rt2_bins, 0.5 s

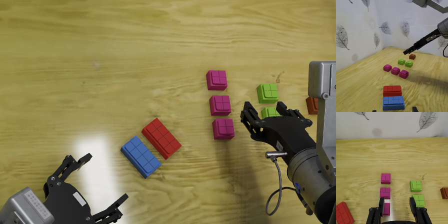R 388 -116 121, 77 -1 -64, 0 -100 0, 47. L 291 138 89, 59 -76 -28, -79 -62 0, 69. Camera 152 199 713, 35 -24 -90, -8 -97 23

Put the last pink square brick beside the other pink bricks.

1 128 128 128 128 128 128 82 128 128 128 128 128 128 0
